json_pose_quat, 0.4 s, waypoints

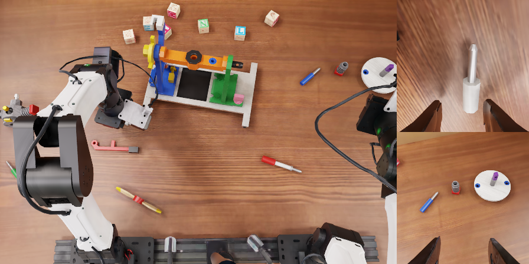R 298 -345 237, 75 -24 -61, -30 -95 0, 40. L 352 252 23, 2 0 -100, -95 32 -2, 36. Camera 37 35 886, 30 0 -95, -1 -100 -1
{"right": {"position": [0.298, -0.345, 0.237], "rotation": [0.067, 0.888, -0.139, 0.434], "gripper": 0.040}, "left": {"position": [0.352, 0.252, 0.023], "rotation": [0.005, -0.582, 0.813, -0.007], "gripper": 0.036}}

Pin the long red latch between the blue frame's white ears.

{"right": {"rotation": [0.062, 0.887, -0.135, 0.437], "gripper": 0.039}, "left": {"position": [0.345, 0.253, 0.018], "rotation": [-0.003, -0.581, 0.814, 0.000], "gripper": 0.037}}
